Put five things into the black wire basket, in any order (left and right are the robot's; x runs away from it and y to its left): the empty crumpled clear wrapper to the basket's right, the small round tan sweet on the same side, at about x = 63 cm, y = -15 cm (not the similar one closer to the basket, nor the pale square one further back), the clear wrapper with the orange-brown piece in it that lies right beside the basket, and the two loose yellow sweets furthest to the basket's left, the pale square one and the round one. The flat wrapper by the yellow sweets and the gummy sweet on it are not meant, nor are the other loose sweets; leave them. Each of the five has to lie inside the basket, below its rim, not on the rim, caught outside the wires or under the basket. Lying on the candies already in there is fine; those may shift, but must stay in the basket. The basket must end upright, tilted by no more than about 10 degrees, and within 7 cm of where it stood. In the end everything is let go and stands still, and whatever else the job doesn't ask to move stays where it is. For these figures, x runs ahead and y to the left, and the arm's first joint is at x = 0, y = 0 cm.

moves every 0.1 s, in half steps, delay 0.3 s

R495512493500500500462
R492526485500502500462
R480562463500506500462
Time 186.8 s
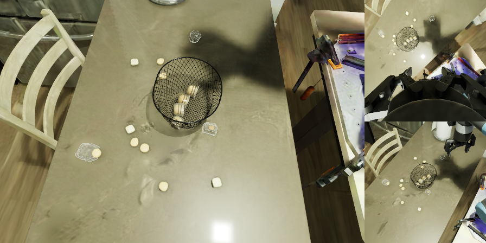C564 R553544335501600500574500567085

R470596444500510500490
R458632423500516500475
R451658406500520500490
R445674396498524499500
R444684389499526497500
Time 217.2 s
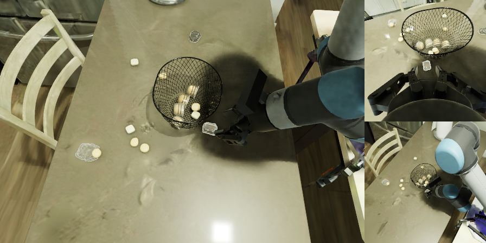C564 R526636316448582523541500591053

R496504504
R496502504
R496500503
R496500503
hold
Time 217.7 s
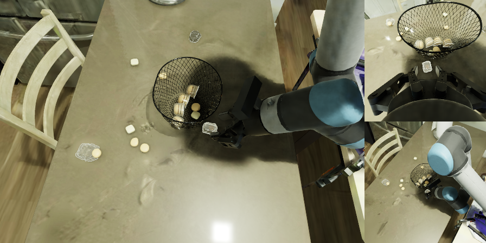C564 R524640316446581524542500591053

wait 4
R496508503
R490514506
R485522508
R482526509
R485522508
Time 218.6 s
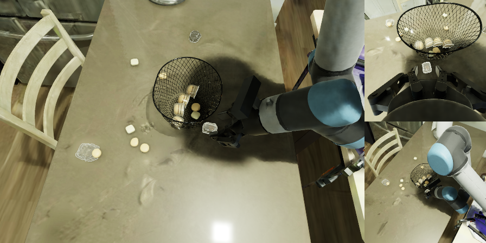C564 R524640317446581525542500591053

R488518505
R492512503
R495508502
R496506500500500500493
R498504499500500500493
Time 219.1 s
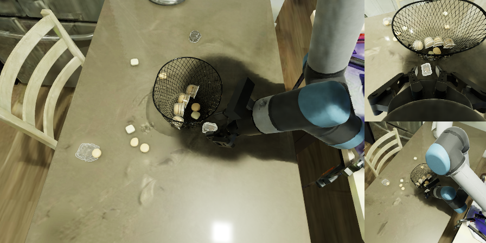C564 R522643318446581525542500591053

R498502499500500500460
R498502499500500500460
R498502499500500500460
R501502498498500499460
R504496497498500499467
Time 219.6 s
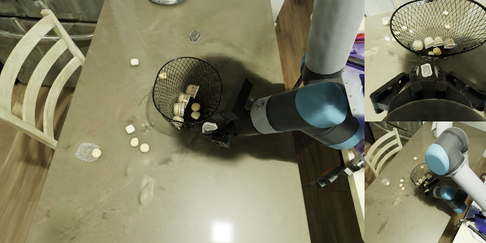C564 R521644318446581525542500591047

R507492495498500499478
R518474491500500500478
R527458487500500500478
R535446484
R538438483
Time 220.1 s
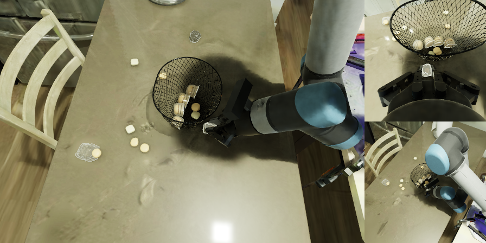C564 R521644318447581525542500591022

R534446486
R526454488
R518468491
R512480495
R506488496
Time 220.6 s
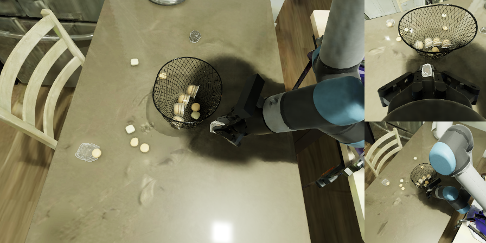C564 R526638316447581525542500591022

R503492499
R502494501
R500494500
R500494500
R500496500
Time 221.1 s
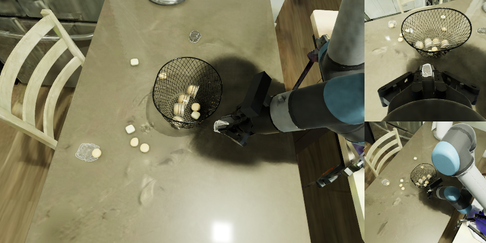C564 R528635315447581525542500591022

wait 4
R508488497
R517474493499500497490
R534432486494498490490
R547394481488498483490
R535362493483498476490
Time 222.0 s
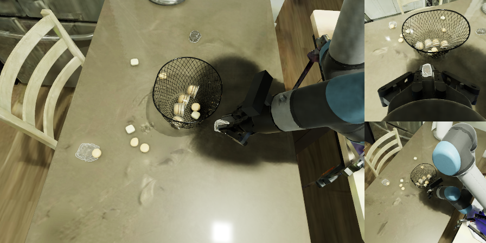C564 R528634315447581525542500591022

R518340509479498470490
R469348540473498464490
R427360566470498458490
R392406582468498457490
R369446591468496457490
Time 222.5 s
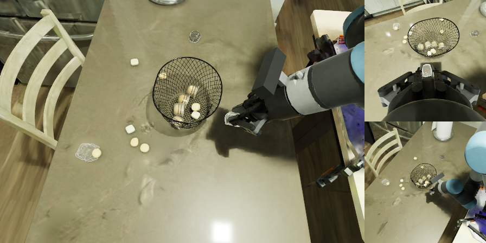C564 R532619314454587519541502591022

R371518578466496456490
R383584564466496456490
R409640539470498458490
R432676520471498461490
R456668507478498469490
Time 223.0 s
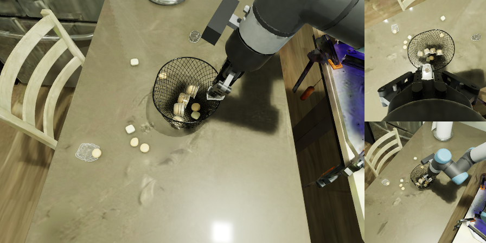C564 R517608324474596505541506591022

R472650497483498476490
R484610496488498485490
R491574496494500490490
R495544497496500496514
R498526499499500497512
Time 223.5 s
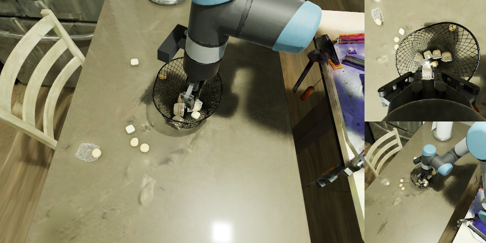C564 R507629327492599492541511590022

R497514501498500499512
R497508501498500499512
R497506501500500500508
R497504501
R497504501
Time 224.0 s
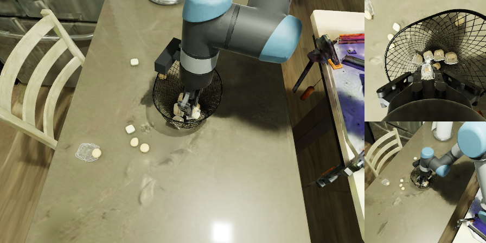C564 R507636327495599490542512590030

hold
hold
hold
hold
hold
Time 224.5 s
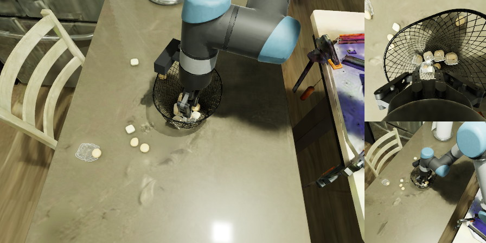C564 R506637327495599489542512590034

R502484501
R503468504
R507422517
R509380531503500499500
R511352566504500497533
R515336599505500498533
R516362642505502498533
R517390676506502496533
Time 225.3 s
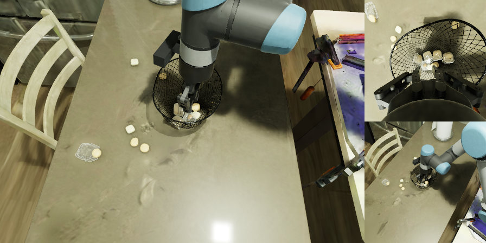C564 R507630329495599490542511590034

R517442701508502497519
R517484716508502497505
R515524720508502497500
R514554722508502497500
R514578717508500497500
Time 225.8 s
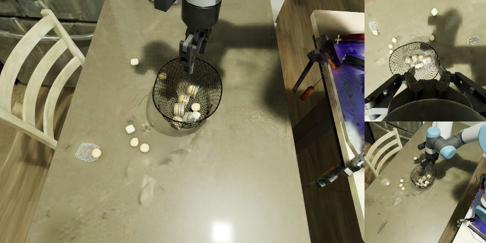C564 R509612350497600493542508590067

R513594715508500497500
R513612701506500496500
R513626692506500496500
R511626651506502496500
R510622615
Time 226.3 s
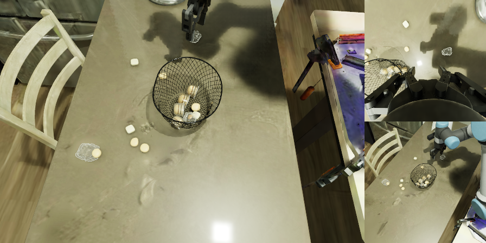C564 R510620382498600497543503590067

R508596573
R505570543
R504542524
R501524512
R502512505
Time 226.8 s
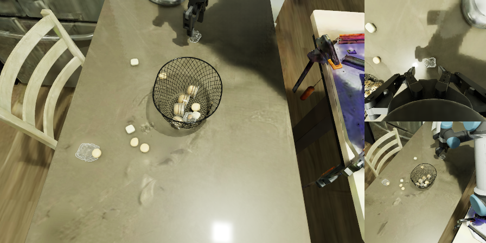C564 R511638404500600500544500590067

R501506503
hold
hold
hold
hold
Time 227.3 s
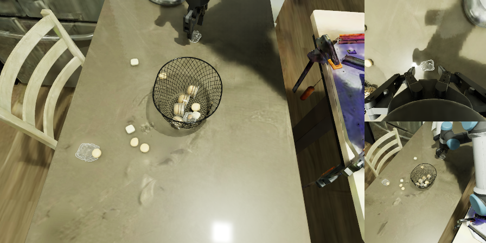C564 R512642406500600500544500590067

R501508503500492500500
R501516503500482500500
R498522504500480500500
R498526504500482500500
R499522502500486500500
R499518502500492500500
R500512500
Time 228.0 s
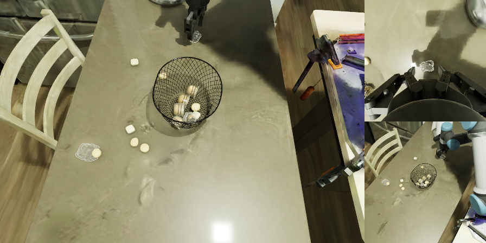C564 R512643406500600500539500592067

R500508500
R500504500500500500493
R500502500500500500493
R500502500500500500460
R498502499500500500460
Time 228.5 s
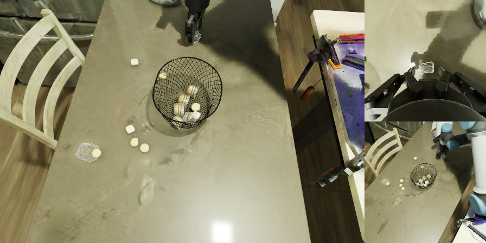C564 R512646406500600500535500594067

R498502499500500500460
R498500499500500500460
R500494500500500500460
R501488498500500500467
R501468498500500500467
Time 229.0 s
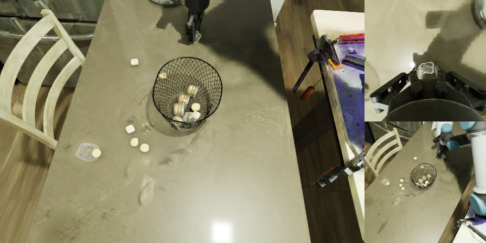C564 R512646407500600500535500594040

R501448498500500500467
R501432498
R501424498
R501432498
R501444498
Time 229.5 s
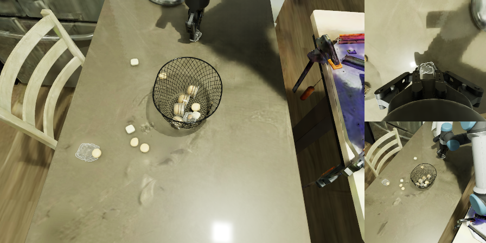C564 R512644407500600500535500594033

R501462498
R501474498
R501484498
R501488498
R501492498
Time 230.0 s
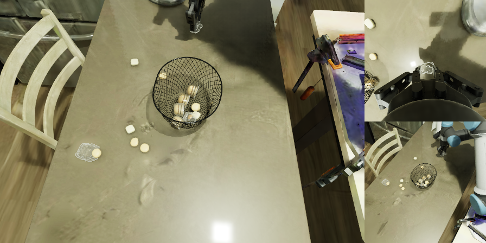C564 R512636407500600500535500594033

R501492498
R501494498
R501496498
hold
hold
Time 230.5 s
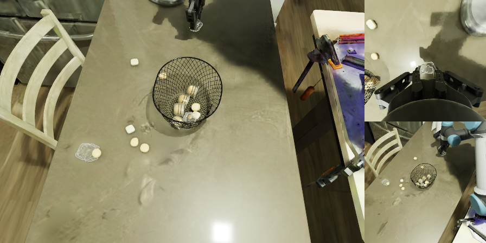C564 R512634407500600500535500594033

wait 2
R497488496
R497472492
R497444458
R495420426503500499490
R493408380
R492404346505500498490
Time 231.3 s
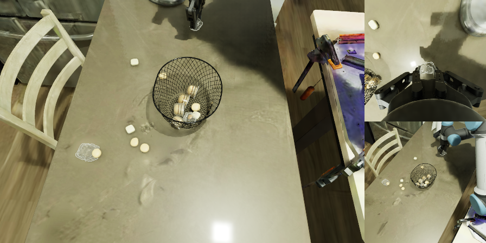C564 R512632406500600500535500594033

R491412318506500496490
R490420302508500497490
R491430292509500496490
R491440285509500496490
R492460281508500497490
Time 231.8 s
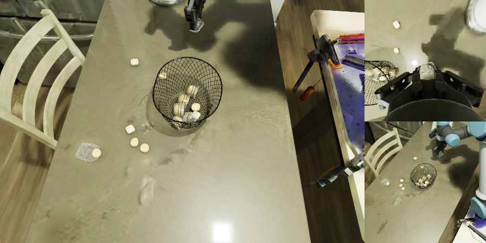C564 R510621391501600502535498594033

R492478279508500497490
R494524293508500497490
R495562309508500497490
R500610352508500497490
R503648392508500497490
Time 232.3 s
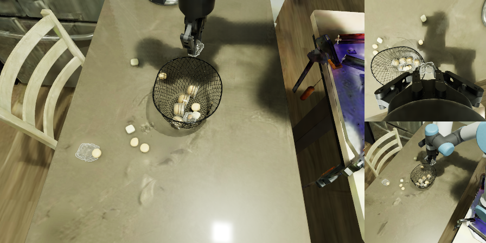C564 R509612359503600506535493594033

R505648433505500498490
R506636465
R506600483
R505570494
R504542497501500498514
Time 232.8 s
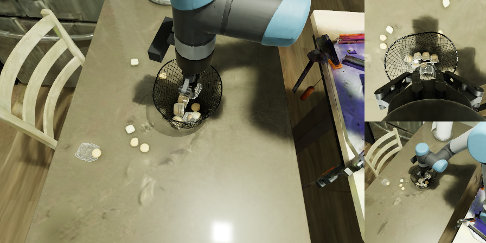C564 R508626335504599510535489593033

R503526499501500498512
R503516499501500498512
R500510500501500498512
R500508500500500500509
R500506500
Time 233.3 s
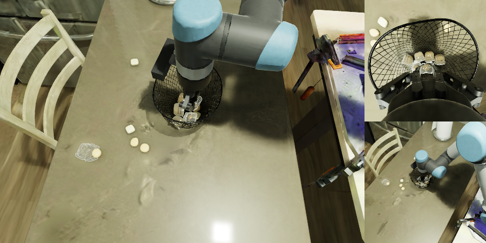C564 R509636333504599511535488593034

R500506500
hold
hold
hold
hold
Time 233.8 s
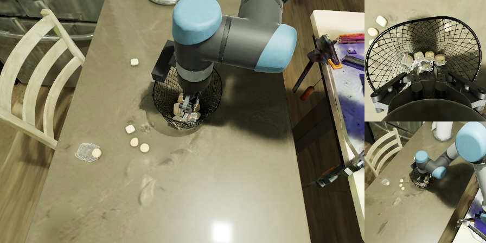C564 R509637333504599511535488593045

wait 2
R498482499
R499466497
R496418494
R495374488
R496338487489500504540
R497316487480500508540
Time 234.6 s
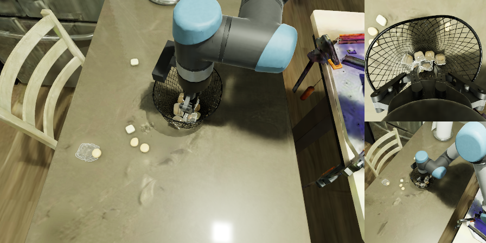C564 R509637333504599511535488593045

R502334492478500509540
R505360498479500510540
R506404501486500506527
R504438502491500504512
R501464503
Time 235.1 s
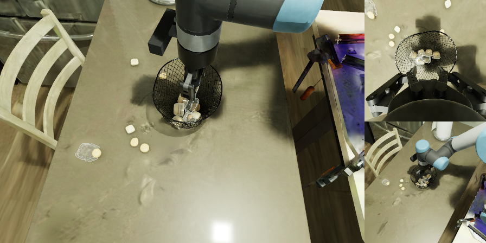C564 R509615331503600505535494594065

R497478501
R496486503
R495490502
R495492502
R497494501
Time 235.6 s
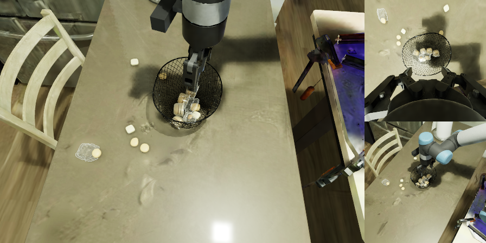C564 R510606331501600500535500594085

R497496501
hold
hold
hold
hold
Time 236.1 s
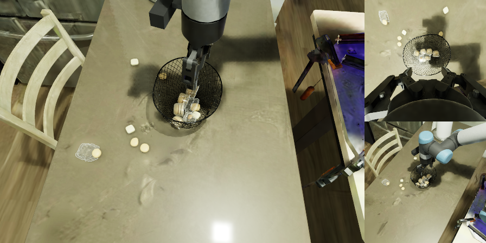C564 R510605332501600500535500594085

hold
hold
hold
hold
hold
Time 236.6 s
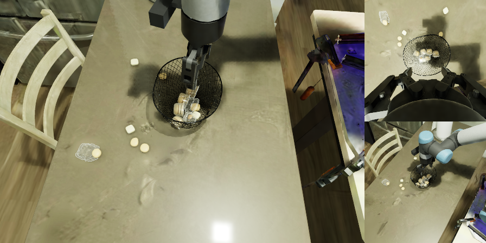C564 R510605332500600500535500594085

hold
hold
hold
hold
hold
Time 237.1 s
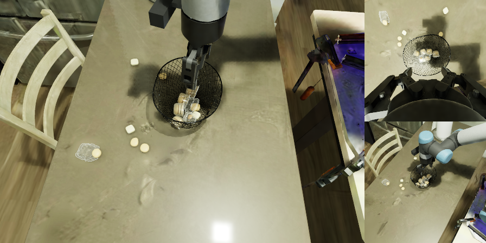C564 R510605332500600500535500594085

hold
hold
hold
hold
hold
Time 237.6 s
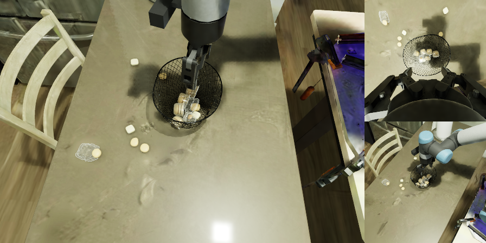C564 R510605332501600500535500594085

done
